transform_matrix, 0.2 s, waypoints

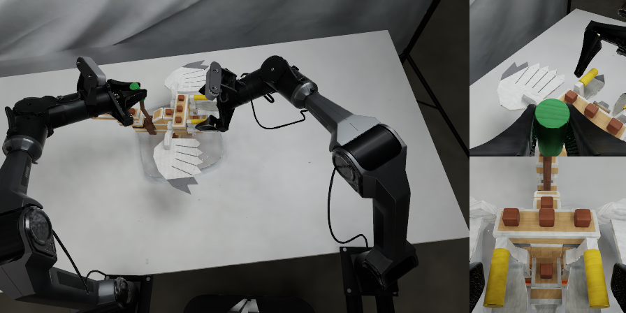R 412 56 176, 12 80 -59, 99 -15 0, 98. L 433 194 251, 49 -75 -44, -83 -56 2, 19. Camera -20 -13 840, 40 1 -92, -11 -99 -6
right matrix: 0.090 0.989 0.117 0.412 0.582 -0.147 0.800 0.056 0.808 -0.004 -0.589 0.176; gripper: 0.098
left matrix: 0.263 -0.831 0.490 0.433 -0.355 -0.555 -0.752 0.194 0.897 0.024 -0.442 0.251; gripper: 0.019

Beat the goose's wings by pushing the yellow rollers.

right matrix: 0.096 0.989 0.115 0.414 0.580 -0.150 0.801 0.054 0.809 -0.010 -0.588 0.164; gripper: 0.100
left matrix: 0.265 -0.828 0.494 0.433 -0.343 -0.559 -0.755 0.194 0.901 0.031 -0.432 0.243; gripper: 0.000
